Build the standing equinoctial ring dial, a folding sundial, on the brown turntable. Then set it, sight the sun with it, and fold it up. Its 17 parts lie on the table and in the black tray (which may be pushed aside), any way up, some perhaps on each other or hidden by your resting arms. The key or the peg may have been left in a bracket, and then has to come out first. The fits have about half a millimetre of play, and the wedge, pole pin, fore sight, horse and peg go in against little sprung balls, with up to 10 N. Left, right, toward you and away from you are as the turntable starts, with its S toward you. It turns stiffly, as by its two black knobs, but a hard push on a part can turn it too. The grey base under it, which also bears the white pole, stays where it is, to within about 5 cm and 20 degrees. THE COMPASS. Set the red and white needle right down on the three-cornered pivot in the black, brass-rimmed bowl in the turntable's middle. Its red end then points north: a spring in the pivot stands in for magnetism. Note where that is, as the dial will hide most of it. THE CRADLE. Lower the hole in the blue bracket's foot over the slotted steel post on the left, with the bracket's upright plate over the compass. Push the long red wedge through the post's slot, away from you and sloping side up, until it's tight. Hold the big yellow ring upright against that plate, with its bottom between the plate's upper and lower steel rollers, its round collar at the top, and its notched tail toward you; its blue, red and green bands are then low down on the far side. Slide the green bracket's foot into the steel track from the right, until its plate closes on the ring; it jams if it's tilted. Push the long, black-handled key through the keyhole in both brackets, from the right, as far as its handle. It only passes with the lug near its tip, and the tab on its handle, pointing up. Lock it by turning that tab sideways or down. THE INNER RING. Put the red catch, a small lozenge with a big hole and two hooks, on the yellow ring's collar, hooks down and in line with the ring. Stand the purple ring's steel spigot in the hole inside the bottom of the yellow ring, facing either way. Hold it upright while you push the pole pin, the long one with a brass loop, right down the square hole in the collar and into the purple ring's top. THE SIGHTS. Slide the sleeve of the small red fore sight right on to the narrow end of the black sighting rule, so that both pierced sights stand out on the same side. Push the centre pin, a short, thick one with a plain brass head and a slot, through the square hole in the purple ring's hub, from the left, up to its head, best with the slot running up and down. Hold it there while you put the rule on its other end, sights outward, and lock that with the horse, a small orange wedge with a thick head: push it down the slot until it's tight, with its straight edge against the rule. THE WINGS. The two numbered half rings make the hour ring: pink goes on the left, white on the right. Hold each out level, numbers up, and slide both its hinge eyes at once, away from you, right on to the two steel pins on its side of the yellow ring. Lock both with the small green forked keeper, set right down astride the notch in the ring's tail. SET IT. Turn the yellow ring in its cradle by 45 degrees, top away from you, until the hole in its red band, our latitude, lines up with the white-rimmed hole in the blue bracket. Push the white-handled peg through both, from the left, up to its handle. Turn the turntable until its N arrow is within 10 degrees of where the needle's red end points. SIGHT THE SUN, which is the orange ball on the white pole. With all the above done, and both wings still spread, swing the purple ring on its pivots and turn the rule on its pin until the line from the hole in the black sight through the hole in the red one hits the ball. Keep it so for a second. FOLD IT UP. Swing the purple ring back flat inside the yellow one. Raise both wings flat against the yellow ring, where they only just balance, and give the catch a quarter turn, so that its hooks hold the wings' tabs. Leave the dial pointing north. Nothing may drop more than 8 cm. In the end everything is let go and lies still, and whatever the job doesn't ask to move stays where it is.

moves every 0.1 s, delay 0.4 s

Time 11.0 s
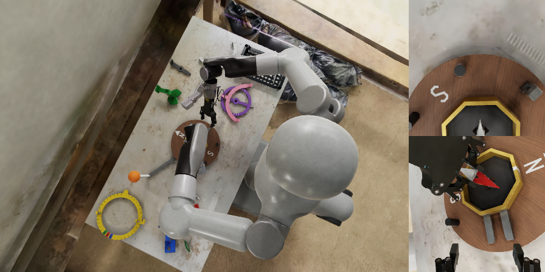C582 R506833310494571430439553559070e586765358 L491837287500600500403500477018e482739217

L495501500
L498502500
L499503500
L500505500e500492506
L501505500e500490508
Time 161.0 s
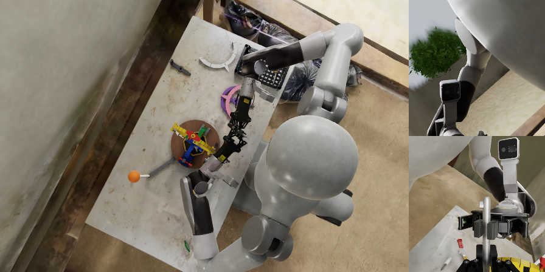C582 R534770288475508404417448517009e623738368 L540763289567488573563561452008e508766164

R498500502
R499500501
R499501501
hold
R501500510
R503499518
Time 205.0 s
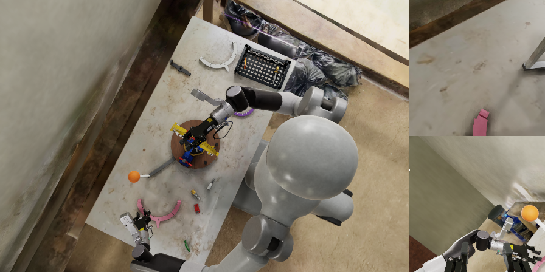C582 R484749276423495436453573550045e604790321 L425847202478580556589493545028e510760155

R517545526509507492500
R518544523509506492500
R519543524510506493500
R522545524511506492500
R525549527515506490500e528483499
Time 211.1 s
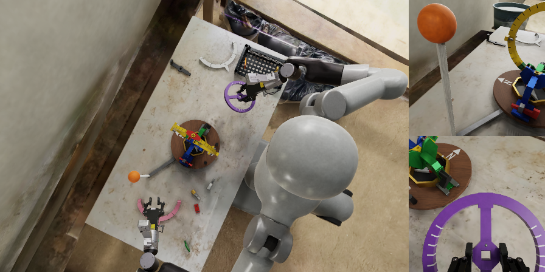C582 R542815338424560477477508597034e661742331 L449810223499545589600496503028e519752143

R479448478500486525490 L530458532514512506500e496499502
R478449476501485523490 L530458533514512506500e493499503
R478450472503484520490e479523519 L530461533512512505500
R478451470505483518490e474522523 L530461535512512504500
R478449467505482516490 L531460536513511504500
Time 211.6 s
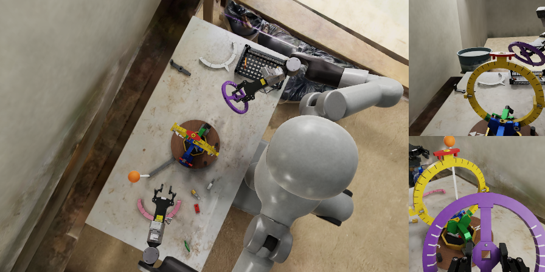C582 R534787329412517456455500589034e660748328 L464788238519520596597508479028e520753143

R478450465506481513490 L531461537512510505500e490507511
R479454465506481510490 L531462537511509504500e487505512
R481456467506482508490 L530462536510509504500
R484461471505485507490 L527466532510508504500
R486465475504488507490 L524469528509507504500
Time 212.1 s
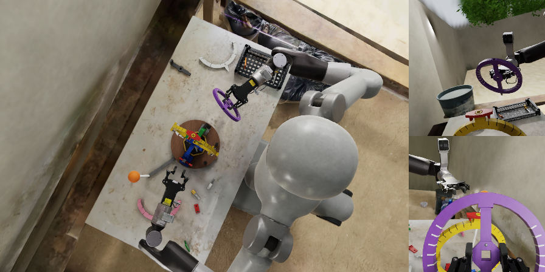C582 R523763314427494432434478572034e648757340 L480767256538501593590523463028e517756147

R489472483502491506490 L517478521507506503500
R492477490501493506490 L512484515506505502500e488500511
R494485494501496504490 L507491509504503501500e489495505
R496490496500498503490 L503495505502502501500
R498495499e495506498 L501498502
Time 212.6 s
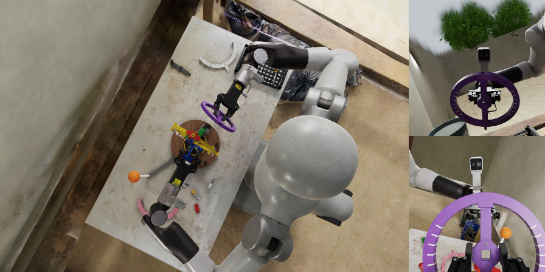C582 R515744298449492414421465550034e629758357 L493750272550489586583535456028e511761155

hold
hold
hold
hold
hold
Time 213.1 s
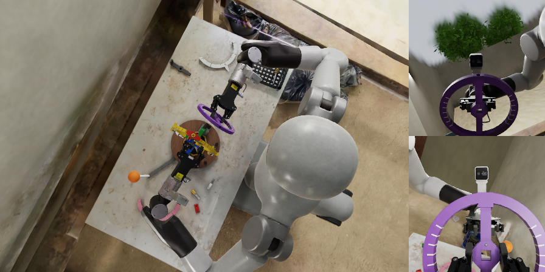C582 R513739296455490411420461545034e621760359 L496746275554486583580539454028e508761158

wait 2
L505494505
L510489509500499501500
L520477515500497503500
L526468518499495503500
L528472521500500502500
L527482524500505500500
L521489523500504499500
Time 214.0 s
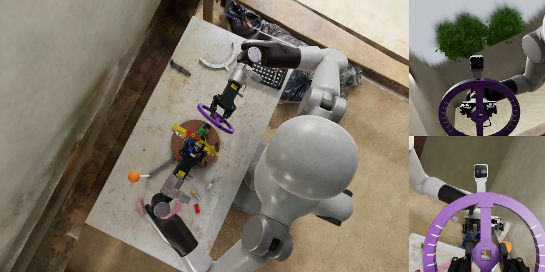C582 R513738296454490412420461546034e621760358 L499743278553486584581539456028e508761159

L515493518
L511496514
L510496513
L507497510
L506498507
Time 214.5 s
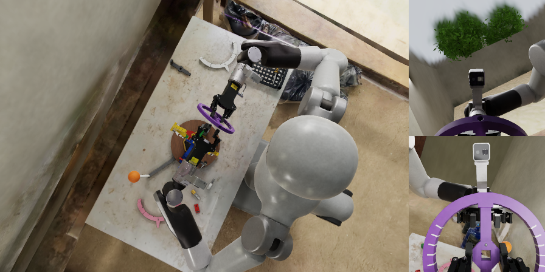C582 R513738296454490412420461546034e621760358 L511733289554487583580539454028e504762164

L503499503
hold
hold
hold
L501500500500500500471
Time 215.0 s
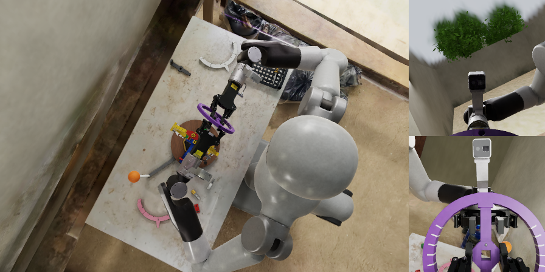C582 R513738296454490412420461546034e621760358 L514732294554487583580539454028e503764168

L500500500500500500471
L500500500500500500484
L500500500500500500486
L500500500500500500486
L500500500500500500486
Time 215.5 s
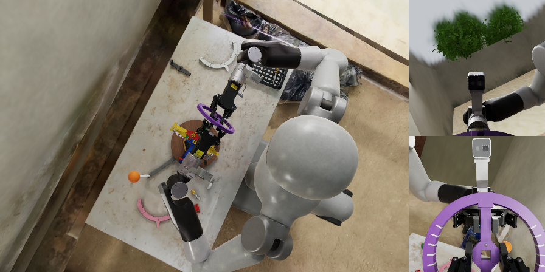C582 R513738296454490412420461546034e621760358 L514732294554487583580539454015e503764168

hold
hold
hold
hold
R500500500500500500517
R500500500500500500517
R500500500500500500514
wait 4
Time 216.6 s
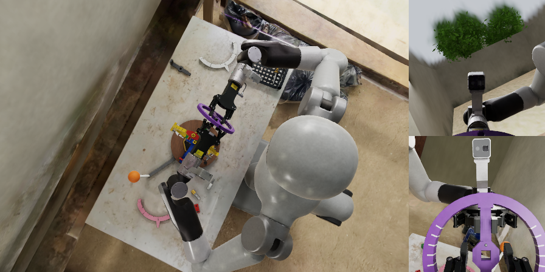C582 R513738296454490412420461546048e621760358 L514732294554487583580539454014e503764168

R504501507
R508502515
R510505519
R510506519
R507505513
R504504508e506488505
R502502503e504489505
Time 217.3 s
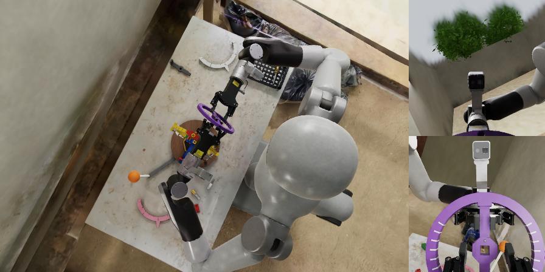C582 R515738300455489412420460546049e623759358 L514732294554487583580539454014e503764168

R500503501
R500502500
hold
hold
hold
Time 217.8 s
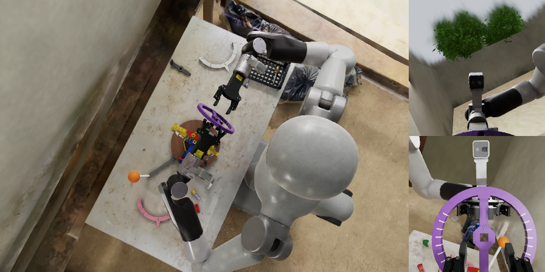C582 R518739305454490412420460546049e627755359 L514732294554487583580539454014e503764168

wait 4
R499509499500501498500 L492501496500500501490
R497517498500502497500 L483502493499499502490
R493533497499504494500 L466501485498497505490
R490545497498506493500 L455501478498496507490
R490554496497507491500 L446503473497494507490
R489557496497507490500 L445505470496493506490
R488558495498506489500 L446515471495493503490
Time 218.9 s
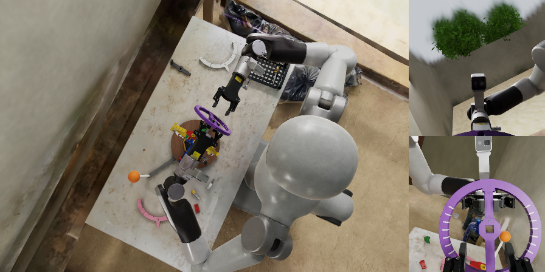C582 R517744305452492413420463547049e627756359 L510733292555489583579541453014e503763167

R488557495498506489500 L450525473493494500490
R486556494498505489500 L464541482491496495490
R485557493499504488500 L476551490491497492490
R484555493500503489500 L492561499490500489490
R484554492500502490500e482525482 L501562505490501488490
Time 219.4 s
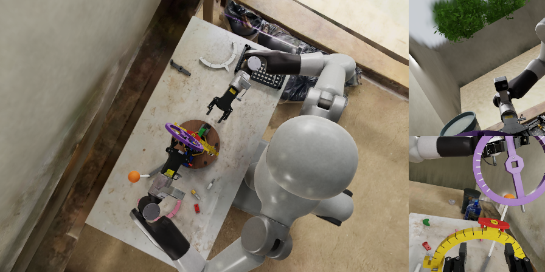C582 R511773303441499419421477557049e627763353 L485738278548501588579544457014e502756160

R485548492500501492500e481523483 L509561508489502488490e499508510
R486540492499501493500 L513560508489503489490e497507511
R489529495500501495500 L514552507491503491490
R493520496500501497500 L515545507492503492490
R495512498 L512533505494503494490
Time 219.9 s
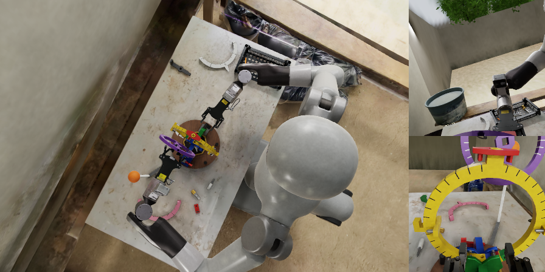C582 R504803300438512422421493562049e621773347 L478766276547509588585523452014e503759162

R497508498500500499500 L509523503496502495490
R498503499 L505514502497501497490e494494501
L504510501e492491499
L499504499
L498501499
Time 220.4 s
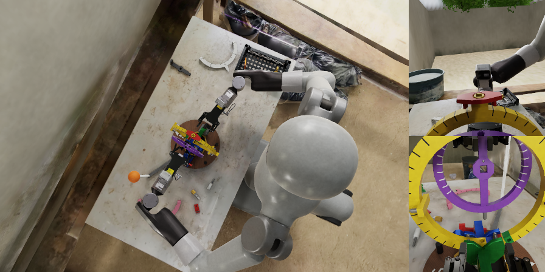C582 R500816298438517423422499563049e616778343 L485789279554514583584504445014e502763167

L498499499
L498500500
hold
hold
hold
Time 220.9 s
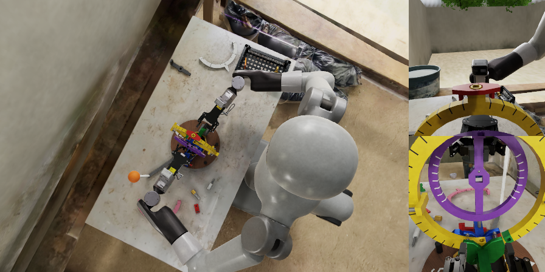C582 R500816298438517423422499562049e615779343 L486793279555515582583501444014e500761168

hold
L503500505
L506501510499499500490
L509502513
L510502513499499501490
L508502510e496495500
L507501505e495494500
L502501501
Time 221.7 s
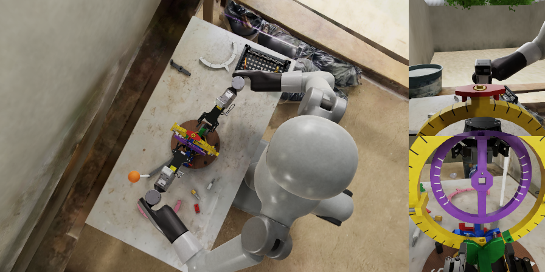C582 R499816298438517423422499562049e615779343 L487793282553516583584501446014e500761168

hold
hold
hold
L500499500
L501498500499500500490
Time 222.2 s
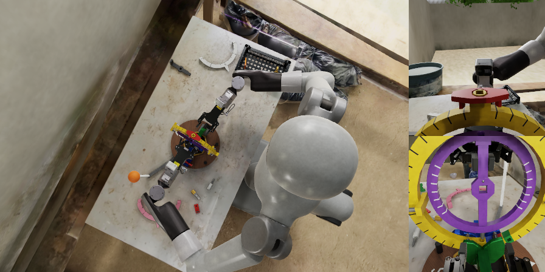C582 R499816298438517423422499562049e615779343 L490794285553517583584501447014e499761169

hold
hold
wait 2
L500502500
L500504501
L500505501
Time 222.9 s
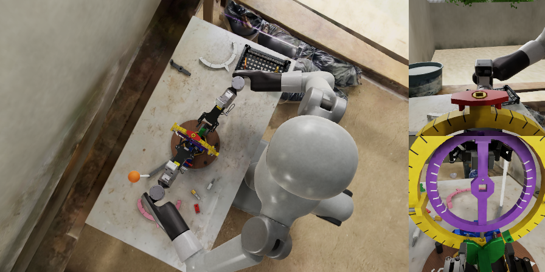C582 R499816298438517423422499562049e615779343 L490793285553517583584501447014e499760169

L502504502498500501490
L502503503497500502490
L503501504497500502490
L501500502e494492500
L502500502498501501490e494492500
L502501502497501502490
L503501503497500502490
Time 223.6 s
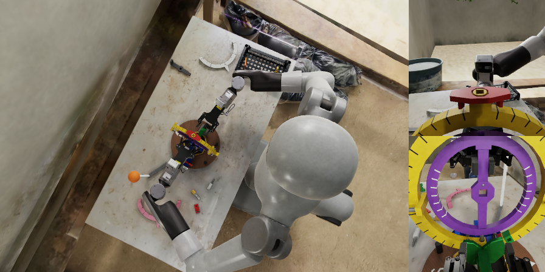C582 R499816298438517423422499562049e615779343 L490795286552521583585500447014e499760169

L502500502
L501501501
L501504502499500501490
L501504502
L501502501
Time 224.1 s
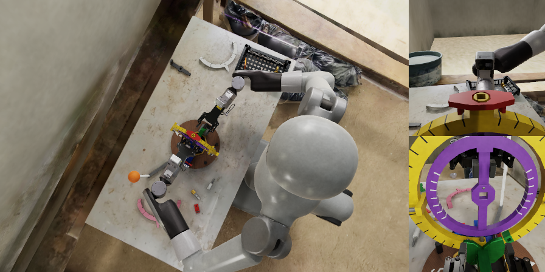C582 R499816298438517423422499562049e615779343 L491795288552525582585500447014e497758169

hold
hold
hold
R507502506502500498470
R513503511505500496470
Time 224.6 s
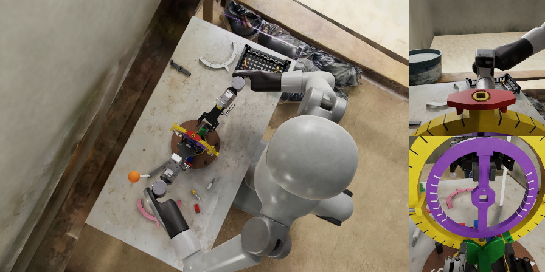C582 R499816298438517423422499562049e615778343 L491796288551527582585500447014e497758169

R526505523507500494481
R535506531508500492500
R543509537509500489500
R547508538510500489500
R549509540510499488500
R549510540510499487500
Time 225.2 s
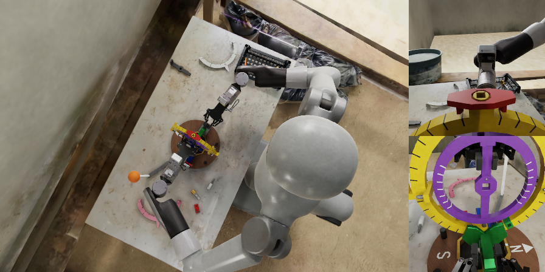C582 R506817304440526425422500562020e620773347 L491797288551527582585500447014e497758169

R547510539511498488500e517456516
R547510538512496488500e512456514
R543510533511496489500
R538509529510496490500
R537509527510495491500
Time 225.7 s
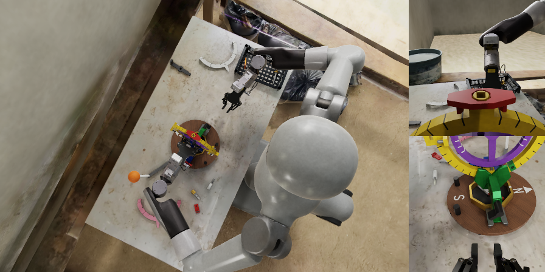C582 R529821325447550431422504563020e633752358 L491797288551527582585500447014e497758169

R536509528511494491500
R541512530512493490500
R543513534513493491500
R543514537515493492500
R543514538516492492500
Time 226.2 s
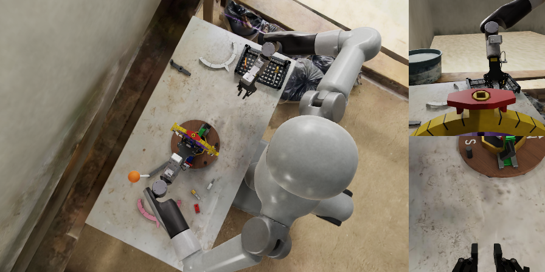C582 R548825342462571440418505558020e636734363 L491797288551527582585500447014e497758169

R543514538516491493500
R543514538517491494500
R543515538518491495500
R542515536517491496500e515497487
R537513530515492497500
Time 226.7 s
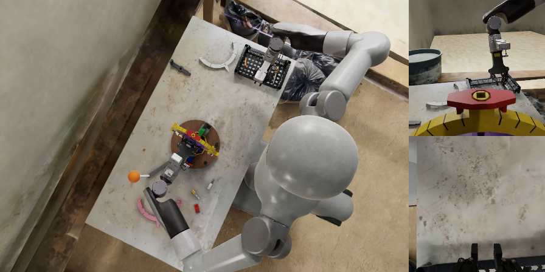C582 R571833361484590459411504545020e642732358 L491797288551527582585500447014e497758169

R534512526514493496500
R524508518510495497500
R516505511507496498500e508508489
R509503507505498498500e507510490
R503502502502500500500
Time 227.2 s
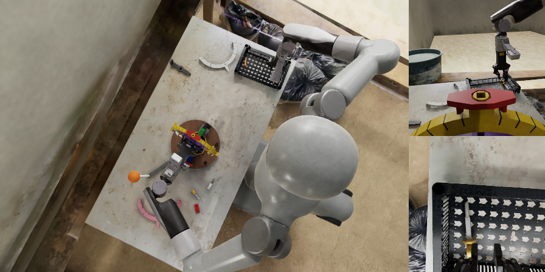C582 R592840382496599489405500530020e649732352 L491797288551527582585500447014e497758169

hold
hold
hold
hold
hold
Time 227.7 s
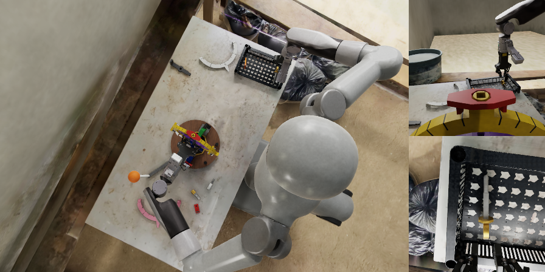C582 R599843387500600500404500526020e653734348 L491797288551527582585500447014e497758169

R498506499501499501510
R498512499501499501510
R500515499500499500507
R500515502
R500514502
R500512501
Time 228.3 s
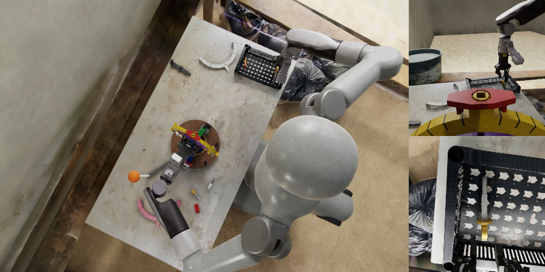C582 R598844387499600500403499525026e652734348 L491797288551527582585500447014e497758169

R500509501
R500507502
R500503502500500500471
R501501502500501500471
R500500501500501500483
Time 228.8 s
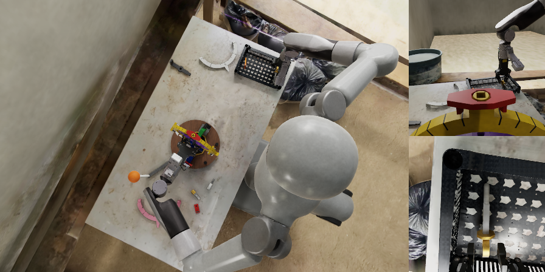C582 R598851387499600500403499525030e650735351 L491797288551527582585500447014e497758169

R500500501500500500494
R500500501500500499494
R500500501500500499494
hold
hold
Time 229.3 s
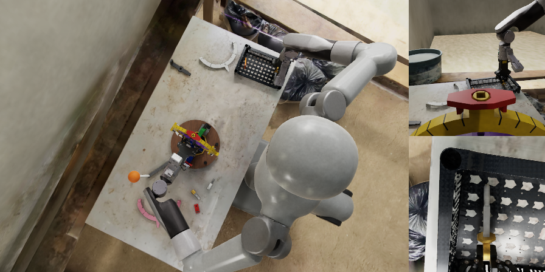C582 R598852387499600500403499525008e649736352 L491797288551527582585500447014e497758169

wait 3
R501492500
R501483500
R500477498
R500474498
R486480500502498505494
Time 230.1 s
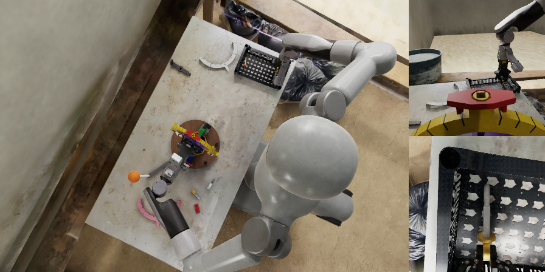C582 R598852387500600500403500525008e649736352 L491797288551527582585500447014e497758169

R473488503504496509493
R456491503505494514493e501510495
R443490504506493517493e499513497
R438487500506492518493
R439484499506491518493
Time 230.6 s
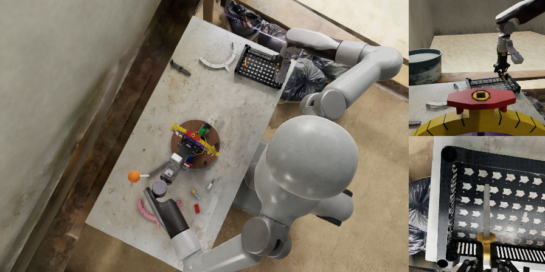C582 R594842388496600502403495523008e653734348 L491797288551527582585500447014e497758169

R440481497506491518493
R441478495506491517493
R442475492506490517493
R443473491506490517493
R445471488506490516493
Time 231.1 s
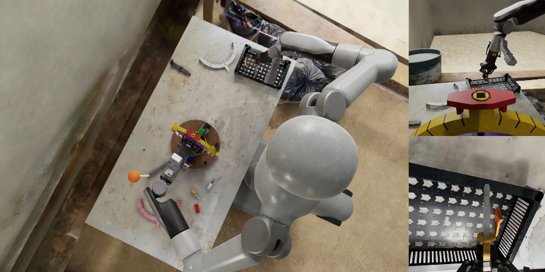C582 R566835389465593510407464508008e651739348 L491797288551527582585500447014e497758169

R446468486506490516493
R448466484506489516493
R450465482506489516493
R452463479506488515493
R453462477506488515493
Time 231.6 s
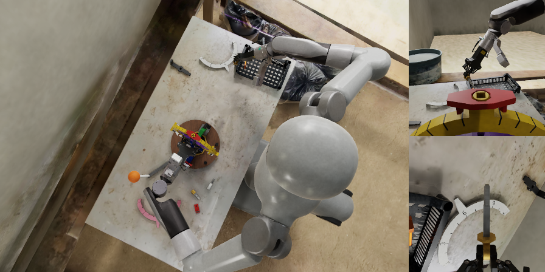C582 R537822385437577512422438487008e647742351 L491797288551527582585500447014e497758169

R455460475507488516493
R458460473507487516493
R461459470507487515493
R463458469508487515493
R466456464508486515493
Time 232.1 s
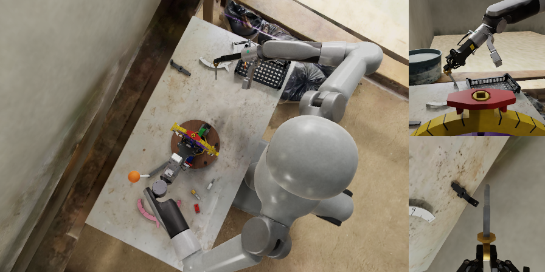C582 R512804376417555504447422466008e641742356 L491797288551527582585500447014e497758169

R469456463508486515493
R472455460509485515493
R475455459510484516493
R478456455510484516493
R481458454510484515493
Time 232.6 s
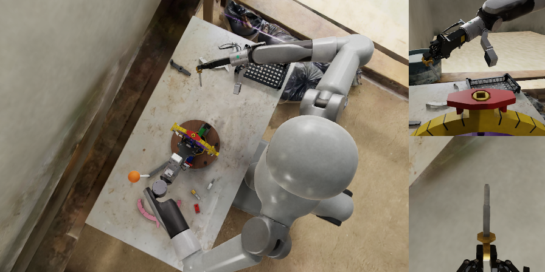C582 R494784360406532489479418446008e633743362 L491797288551527582585500447014e497758169

R486458450510483516493
R490459449511482516493
R495464445513481515493
R498465444514481516493
R504471443515481515493
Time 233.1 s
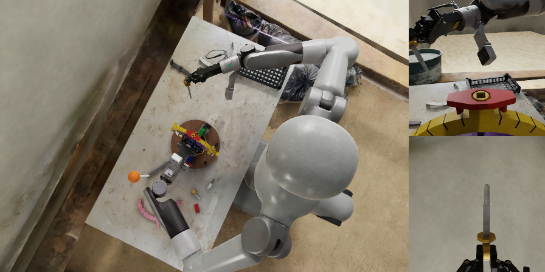C582 R483764338407511465518430430008e624749363 L491797288551527582585500447014e497758169

R507475444516480515493
R511482447517480514493
R513486451517482513493
R514492459516484511493
R514496466515486510493
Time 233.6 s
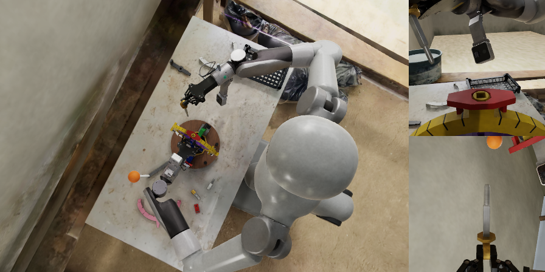C582 R483750310423502437558460429008e612756364 L491797288551527582585500447014e497758169

R510499476511490507493
R508499482507493505493
R506500488505495503493
R505499492503496502493e496495503
R502498495
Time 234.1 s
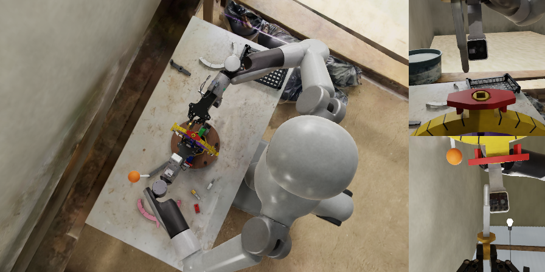C582 R489747290443511419581494442008e602757365 L491797288551527582585500447014e497758169

R501499498
hold
hold
hold
R501503499
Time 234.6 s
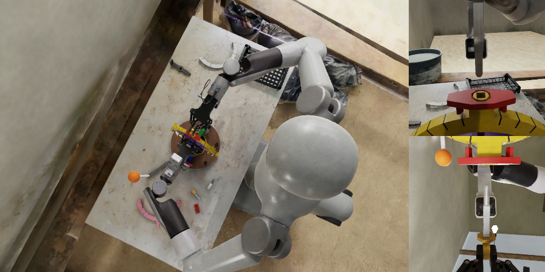C582 R491747285447514416585501447008e599756366 L491797288551527582585500447014e497758169

R501506500
R501508500
R501508501
R501508500
R500508500
R500505500
R500502500
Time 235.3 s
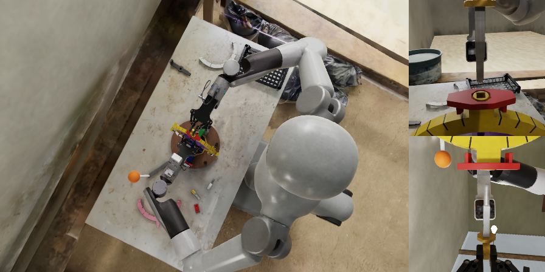C582 R491748285448514416585501447008e600756366 L491797288551527582585500447014e497758169

hold
hold
R501501500500501499493
hold
hold
